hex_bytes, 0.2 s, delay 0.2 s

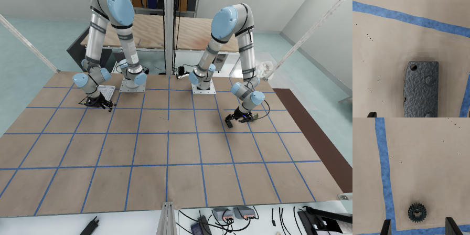R -541 759 512, 1 100 1, -100 0 5, 56. L 517 756 422, 0 100 0, -97 0 -24, 88. Camera 805, 5 86 50, 100 -6 0

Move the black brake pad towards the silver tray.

8008008008008008005D880680285C8008008005F5
